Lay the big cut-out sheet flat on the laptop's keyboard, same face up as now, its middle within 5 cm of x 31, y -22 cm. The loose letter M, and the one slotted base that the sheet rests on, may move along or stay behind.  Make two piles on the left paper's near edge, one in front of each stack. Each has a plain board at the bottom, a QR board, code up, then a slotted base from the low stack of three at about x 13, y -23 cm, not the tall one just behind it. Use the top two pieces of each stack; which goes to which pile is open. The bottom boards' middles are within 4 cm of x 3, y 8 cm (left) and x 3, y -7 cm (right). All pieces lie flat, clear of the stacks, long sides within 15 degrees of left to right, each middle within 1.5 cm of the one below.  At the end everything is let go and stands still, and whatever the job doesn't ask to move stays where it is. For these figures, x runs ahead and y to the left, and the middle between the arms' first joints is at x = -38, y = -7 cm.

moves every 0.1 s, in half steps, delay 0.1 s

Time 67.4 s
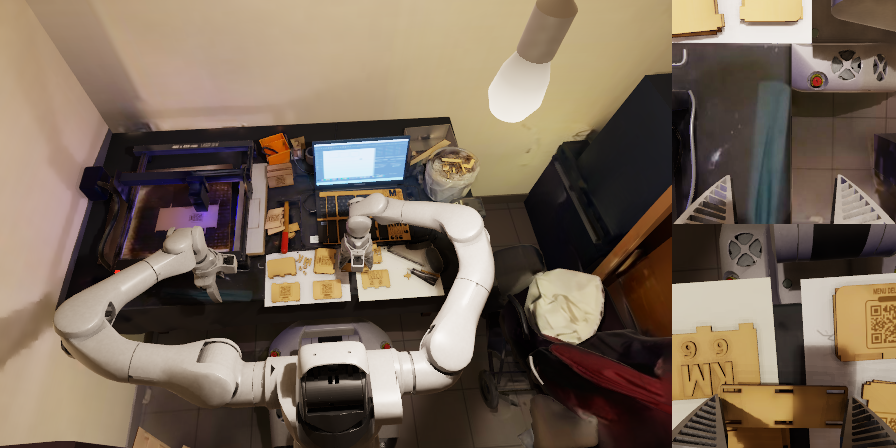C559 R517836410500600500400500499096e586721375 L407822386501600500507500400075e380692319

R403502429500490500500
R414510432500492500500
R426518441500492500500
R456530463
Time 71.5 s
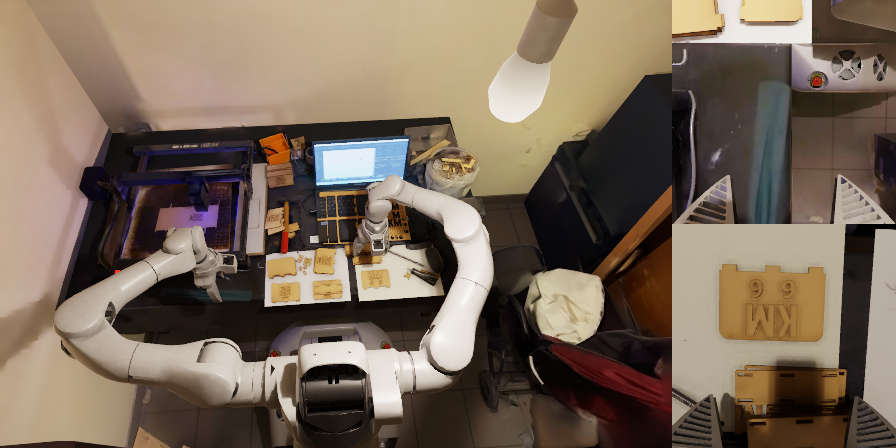C559 R536837427499600500400500490103e588721375 L407822386501600500507500400075e380692319

R502506496
hold
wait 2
R500504500
R498510498
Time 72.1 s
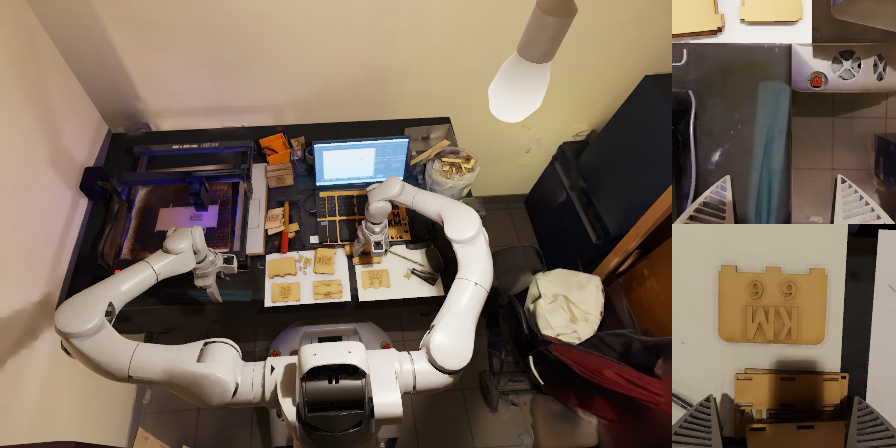C559 R536838426500600500400500490103e588723375 L407822386501600500507500400075e380692319

R496520498
R492526499
R492530499
R494530500
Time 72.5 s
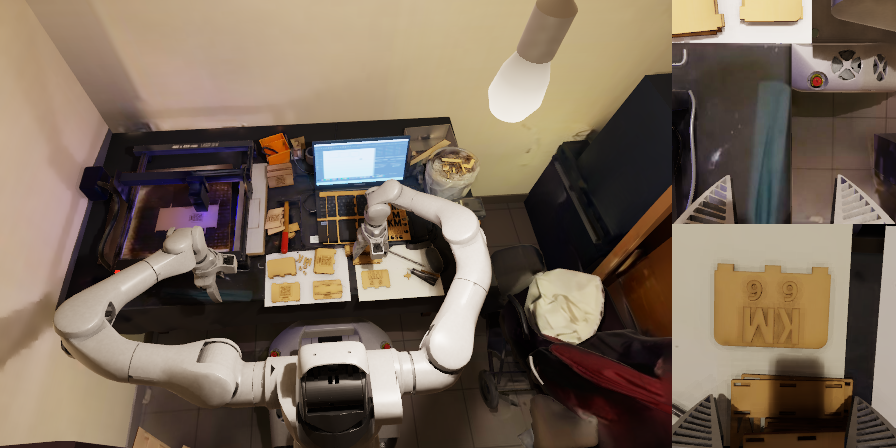C559 R536842426500600500400500490103e587725375 L407822386501600500507500400075e380692319

R496522500
R496516500
R498508502
R498504502
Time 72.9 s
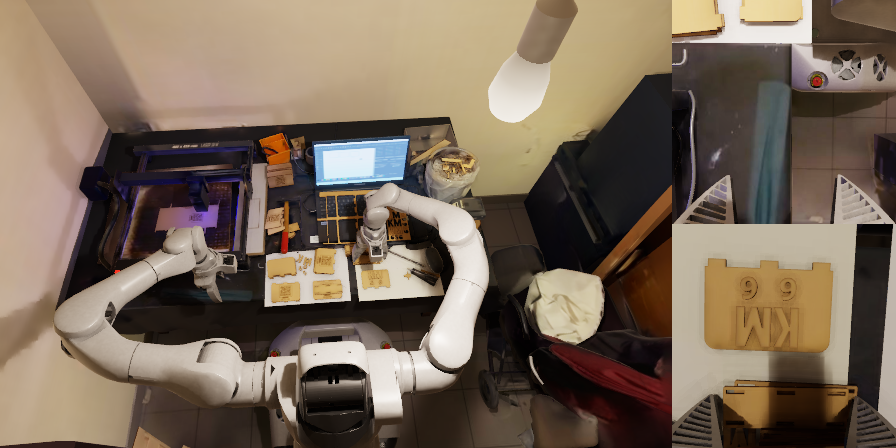C559 R536846426500600500400500490103e586727375 L407822386501600500507500400075e380692319

hold
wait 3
R498500500500500500495
R498500500500500500495
R500500500500500500495
